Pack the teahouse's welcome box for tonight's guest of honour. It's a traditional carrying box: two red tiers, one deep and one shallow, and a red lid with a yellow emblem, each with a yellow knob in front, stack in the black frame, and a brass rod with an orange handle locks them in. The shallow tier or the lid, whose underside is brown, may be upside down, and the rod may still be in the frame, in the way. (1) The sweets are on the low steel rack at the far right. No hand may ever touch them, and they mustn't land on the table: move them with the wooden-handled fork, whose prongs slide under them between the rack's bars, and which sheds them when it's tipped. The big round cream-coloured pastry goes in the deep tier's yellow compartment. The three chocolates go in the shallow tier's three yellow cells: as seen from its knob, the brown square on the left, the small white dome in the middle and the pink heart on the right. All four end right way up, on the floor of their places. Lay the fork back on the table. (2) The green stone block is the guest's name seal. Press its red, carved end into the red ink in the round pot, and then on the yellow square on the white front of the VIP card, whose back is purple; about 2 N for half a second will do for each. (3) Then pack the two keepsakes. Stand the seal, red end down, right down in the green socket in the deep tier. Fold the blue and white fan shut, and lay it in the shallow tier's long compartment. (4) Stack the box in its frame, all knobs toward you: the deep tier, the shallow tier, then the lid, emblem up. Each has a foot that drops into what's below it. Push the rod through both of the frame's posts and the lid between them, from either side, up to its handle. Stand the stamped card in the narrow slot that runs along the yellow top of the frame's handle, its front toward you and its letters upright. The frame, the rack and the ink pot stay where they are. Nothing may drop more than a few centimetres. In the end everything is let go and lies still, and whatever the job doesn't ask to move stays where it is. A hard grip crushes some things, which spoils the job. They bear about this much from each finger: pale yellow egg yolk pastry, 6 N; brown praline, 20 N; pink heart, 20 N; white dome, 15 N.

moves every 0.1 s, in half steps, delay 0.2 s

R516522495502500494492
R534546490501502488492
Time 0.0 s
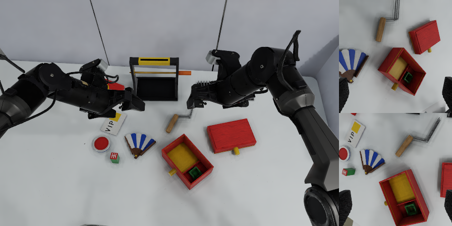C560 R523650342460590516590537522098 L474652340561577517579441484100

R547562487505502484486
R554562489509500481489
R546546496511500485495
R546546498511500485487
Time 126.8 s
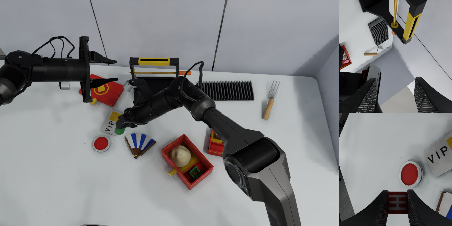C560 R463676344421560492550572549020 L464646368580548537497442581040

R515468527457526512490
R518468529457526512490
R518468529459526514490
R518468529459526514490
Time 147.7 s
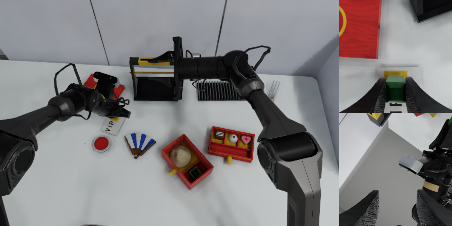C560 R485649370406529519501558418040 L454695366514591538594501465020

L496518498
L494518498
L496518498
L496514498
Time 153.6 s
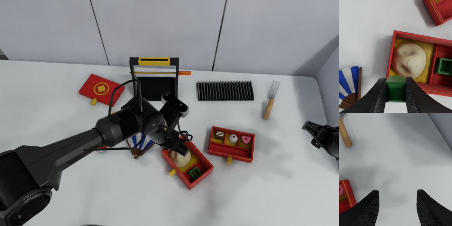C560 R602665320514592538583510445040 L503677328524596517572494431020

R555496489507496476500 L562484453496514496490
R544494494507496480500 L550482459498512496490
R534492496505496484500 L542482466498510496490
R528492499505496486500 L537482472498508498490
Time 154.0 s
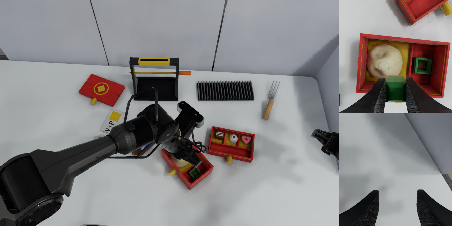C560 R608665318521589540584505446040 L511678322525596514568493427020

R524492501505498488500 L535482474498508498490
R522492501505498488500 L531482476500506498490
R520492501503498490500 L525482481500506498490
R518492503503498490500 L521480485
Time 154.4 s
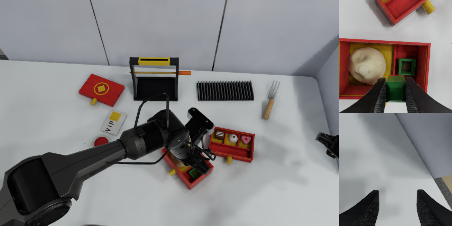C560 R611666317523588541584503446040 L516679319525596511565492424020

R514492503504498492500 L517480487
R512492505504498492500 L519480485500504496490
R510492503504498494500 L519480485
R510492503504498494500 L519482487500506498490
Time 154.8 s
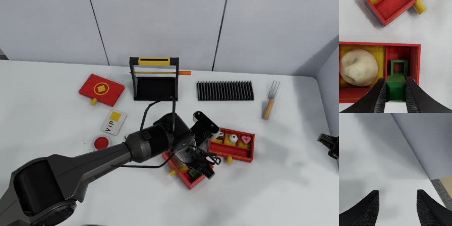C560 R612666317524588541585502447040 L518680316526596510563491423020

R510492505504498494500 L515480489
R506492506 L512478491
R504494504 L508478494
R502496502 L506476496
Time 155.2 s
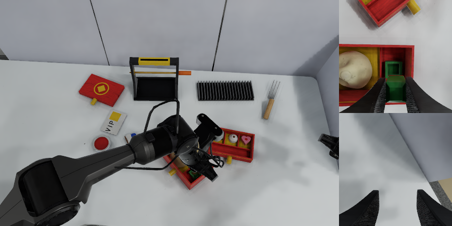C560 R613665317526587543585501447040 L520680315525596510563491423020

L506478496
L506478496
L506480496
L504484498
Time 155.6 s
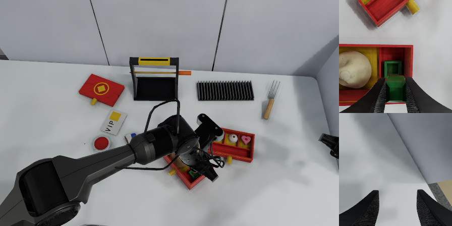C560 R613665317526587543585500447040 L520679315525596509562491422020

L502486500
L502490500
L500494500
hold
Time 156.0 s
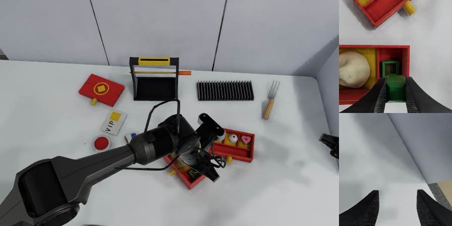C560 R613665317526587543585500447040 L521678315526596510562491422020

hold
hold
hold
L500514502
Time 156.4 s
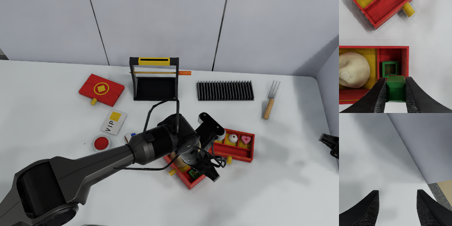C560 R613665317526587543585500447040 L521677315527596510562491422020

L498526502
L498542504
L498554506
L498558508
L498558508
L496550508
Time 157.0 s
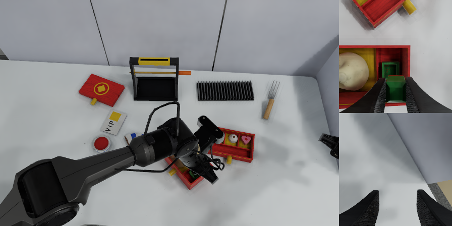C560 R613665317526587543585500447040 L521683314527596510561491421020

L496540508
L496530506
L496524506
L496520506
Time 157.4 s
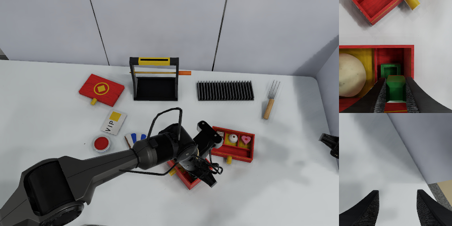C560 R613665317526586543585500447040 L521687314527596510561491421020

L496520508
L496520506
L496520506
L496520506
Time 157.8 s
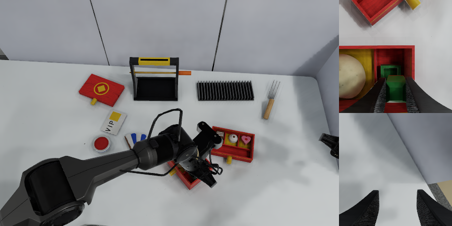C560 R613665318526586543585500447040 L521688314527596510561491421020

L494520508
L494520506
L494518506
L494520506
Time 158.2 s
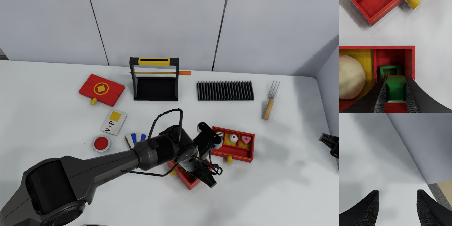C560 R613665318526586543585500447040 L521688314527596510561491421020

L496520506
L496522504
L498518504
L498516504
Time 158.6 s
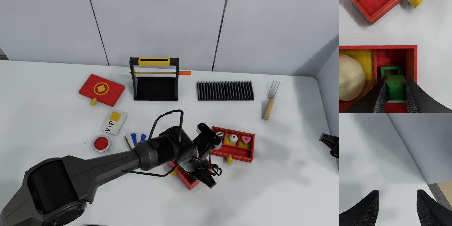C560 R613665318526586543585500447040 L521691315527596510561491421020

L498516502
L498514502
L498512502
L500510504
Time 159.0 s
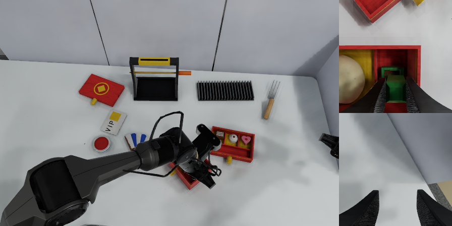C560 R613665318526586543585500447040 L521693315527596510561491421020

L500508504
L500508508
L503508512
L503508516502500502490
L501508516
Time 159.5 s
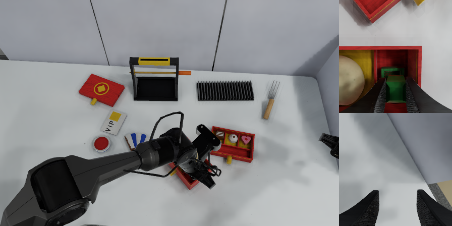C560 R613665318526586543585500447040 L521693316527596510561490421020

L500508508506500502490
L500504502508500502490
L500504500512500499490
L502504496516500499490
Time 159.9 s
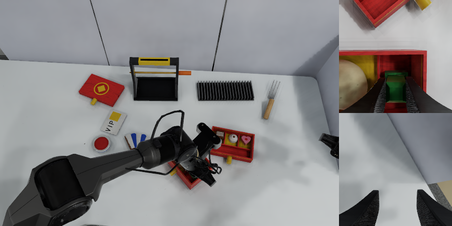C560 R613665318526586543585500447040 L521694317527596511561492421020

L502500494518500497490
L504498494518500495490
L504496494514500495490
L504498496510500497490
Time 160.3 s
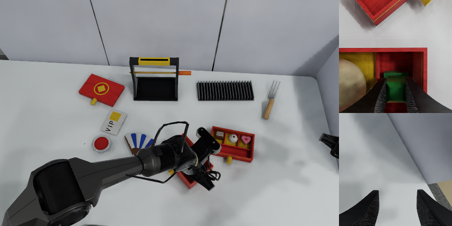C560 R613665318526586543585500447040 L521696316527594519561498421020

L504500498
L502504498
L502502498
L502502496
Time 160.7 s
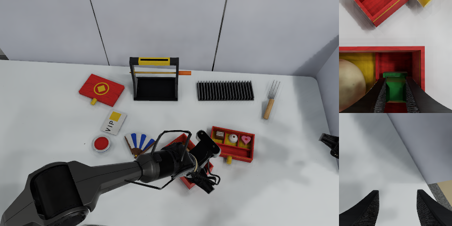C560 R613665318526586543585500447040 L521696316528593522561500421020

L502502496
L502502496
L500502496
L500502496
hold
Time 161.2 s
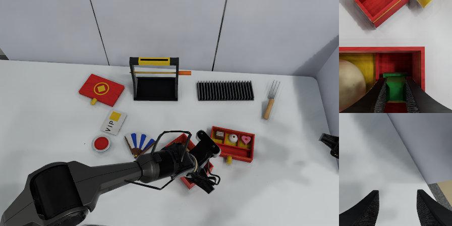C560 R613665318526586543585500447040 L521696316528593522561500421020

L502502496
hold
hold
hold
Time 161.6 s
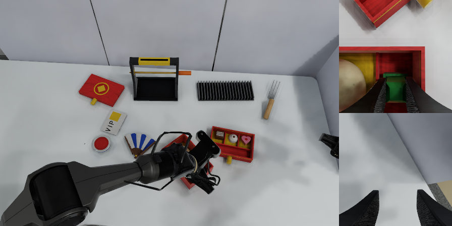C560 R613665318526586543585500447040 L521696316528593523561501421020

L500502498498500500514
L500502498498500500505
hold
hold
hold
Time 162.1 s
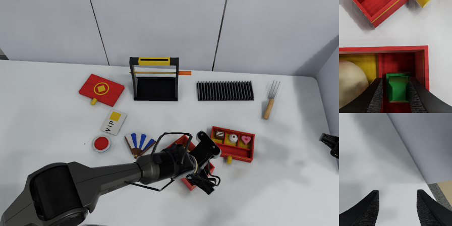C560 R613665318526586543585500447040 L521696315528593523561501421025

L498500504
L498500504
L498500504
L498500504
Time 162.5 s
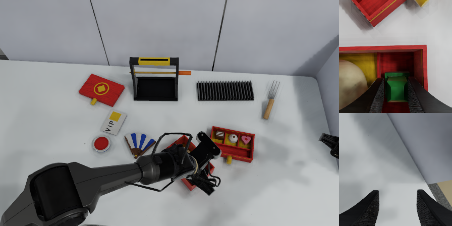C560 R613665318526586543585500447040 L521696315529593522561500421025

R470496504498498500508 L496488508
R442490507498498500508 L495476510
R448492505 L497476510
R444498499496500504510 L496464508
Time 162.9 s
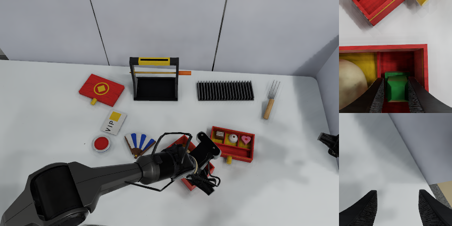C560 R609663319526586544586500449048 L521696315528594522560500420025

R432502498496498504510 L498454508
R428502498496498504505 L498450508
R424504496496498502512 L491448511504496498500
R420506496494498502512 L483448513504494498500
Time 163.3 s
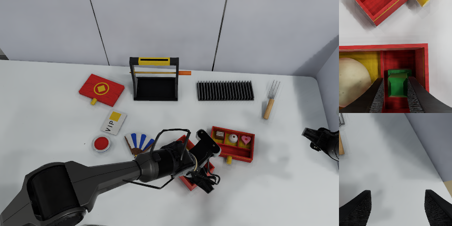C560 R598661321525586545587500451057 L520693315527594521560500420025

R416508498494498502505 L477448515504492498500
R446510495494500502500 L481464513504494498500
R448510495494500500512 L469470516504492498500
R438510497494498500512 L455470520504490500500
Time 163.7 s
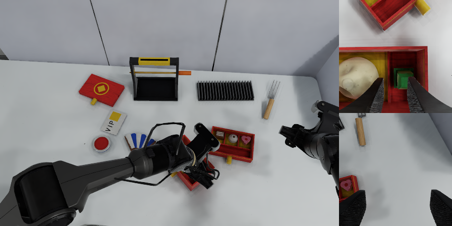C560 R584660322523586545589501454072 L518686317528593523563500422025

R422510498494498500505 L445464525504486498500
R448510499 L461468520504490498500
R448512501494500500511 L453472525506486498500
R438512501494498500511 L437476529508484498500
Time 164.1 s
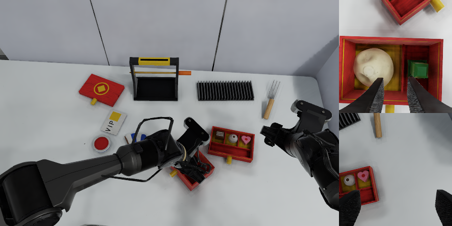C560 R574660322521587545590501456080 L511683320527593525567501426025

R422514502494498500505 L424474534508480496500
R448512501 L447476529508486496500
R450514501496500498507 L448476531508486494500
R442516501494498496507 L442476531508484494500
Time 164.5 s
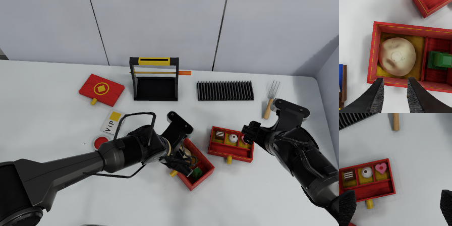C560 R562661324519587545591502458092 L500680324524592530573502432025

R426516502494496496500 L428474534508482494500
R450514501 L447478529508486496500
R450516501 L445476529508486496500
R442518501496498498500 L440476531510484495500
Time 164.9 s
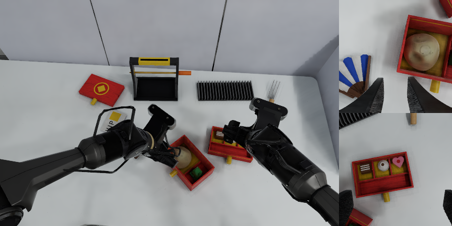C560 R551662324518587545592501462097 L490678328523592533579502438025

R428520502496496498500 L426474536510482495500
R450516501 L445478529508486496500
R450516503496498496500 L445478529508486496500
R440518503496498496500 L437476529508484496500
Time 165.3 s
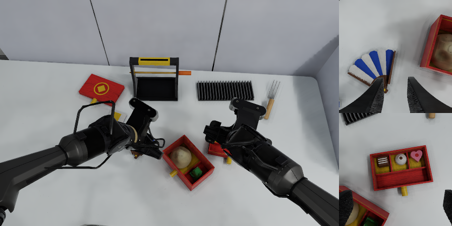C560 R540663325515588546593502464097 L480676333521590538584503446025

R428522504496498496500 L426474534510482495500
R452520501496498494500 L445478527508488498500
R452520501496498494500 L447478527508488498500
R444522503496498494500 L439476529508488498500
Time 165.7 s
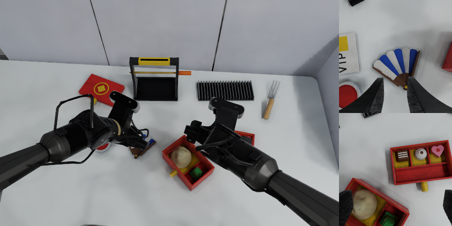C560 R529665326514588546594503467097 L469674337518589541589503455025

R432526504496496496500 L426474532510484495500
R452522501496498496500 L445480525508488498500
R452524501496498496500 L445480525508488496500
R444526503496498496500 L439478527508486496500
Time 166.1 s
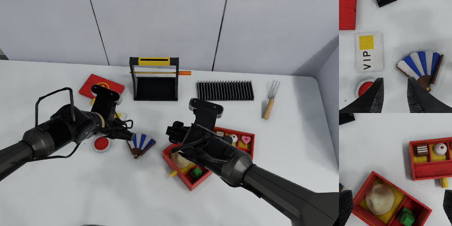C560 R518668328512588546595502470097 L459672341515588545593504462025

R432532502496496496500 L426474532510482495500
R454526498496498496500 L445478523508486498500
R454528500496498496500 L445478525508488498500
R446532503496498496500 L439476527508486498500
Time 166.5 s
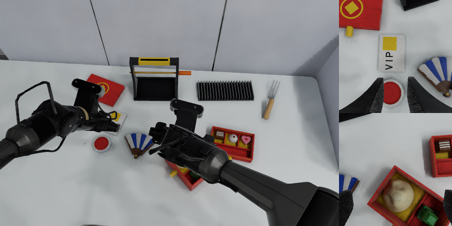C560 R506671329510588546596502473097 L448669346512587549596503471025

R434538503494496496500 L426472534510484495500
R454532498494498494500 L447474527510488495500
R454534498494498494500 L447472529510488497500
R446538501494496494500 L440470533510486497500
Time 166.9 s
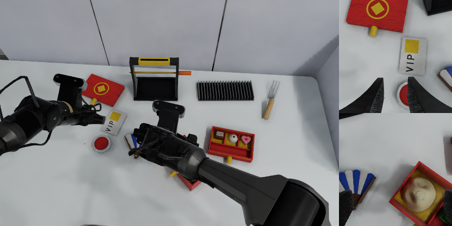C560 R496675331509588546597502476097 L437668349509586551598502479025

R434544501494494496500 L428468538512482497500
R434554501494492496500 L430470536510482497500
R440556503494492496500 L442474531510486497500
R450554503494494494500 L451478527508488498500
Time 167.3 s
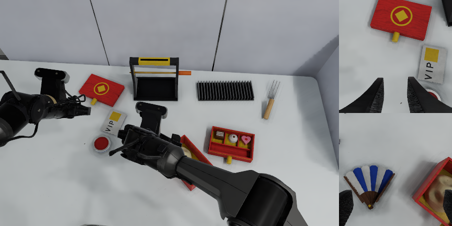C560 R486679332507589546598503479097 L427665354505584554599502488025

R466540500496496496500 L467486520506492498500
R476536499496496496500 L477488515504494500500
R482534499496496496500 L483490513
R484534499496496496500 L485490513504496500500
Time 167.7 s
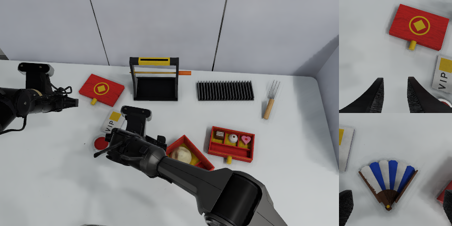C560 R478686333506589545598502482097 L421663356503583556600501493025

R486532497496496496500 L486492509
R488528497496498496500 L488494509
R490524497 L492494508
R494524498 L494494506
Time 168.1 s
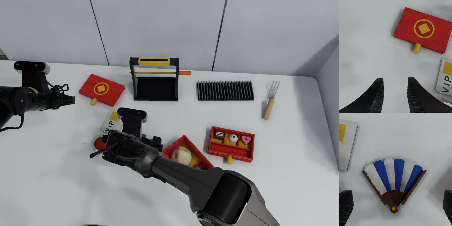C560 R475689334506589545599501484097 L419663357502582557600501495025

R498526498496498496500 L496494504
R500528500496498496500 L498494504
R500524500 L498494504
R502518500 L498494504
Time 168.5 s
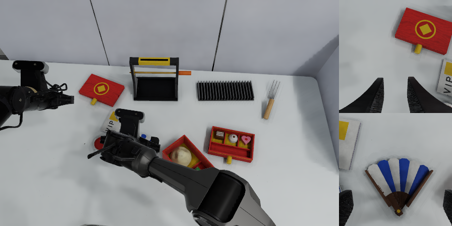C560 R474691335506589544599501484097 L418663358502582557600501495025

R504514498 L498494504
R504512498 L498496504
R504512498
R504512498
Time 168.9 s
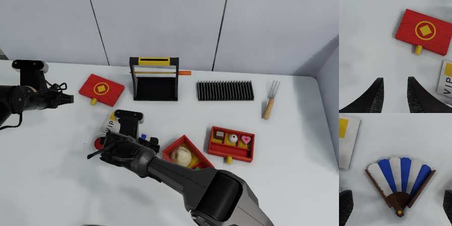C560 R474692335506589544599501485097 L418662358502582557600501495025

R504510498
R504508498
R502504500
hold
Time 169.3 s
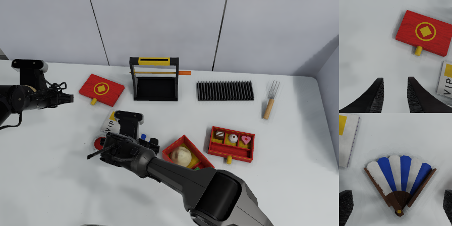C560 R474693334507590543599500485097 L418662358502582557600501495025

hold
hold
hold
hold
